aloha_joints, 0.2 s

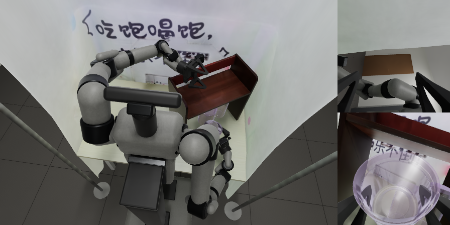R joints 52 15 27 -104 37 -55 -76, 251 -250 183, 77 59 26, 52 -81 29, 73. L joints -61 14 -62 -73 116 70 -41, 331 -168 451, -53 -84 4, -4 7 100, 89. Camera -276 -96 1112, 54 7 -84, 14 -99 0
[-1.066, 0.239, -1.084, -1.275, 2.016, 1.224, -0.714, 0.99, 0.899, 0.261, 0.466, -1.815, 0.644, -0.968, -1.331, 0.81]

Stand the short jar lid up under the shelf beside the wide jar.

[-1.069, 0.258, -1.098, -1.294, 2.016, 1.189, -0.738, 1.00, 0.880, 0.248, 0.463, -1.809, 0.507, -0.897, -1.285, 0.67]
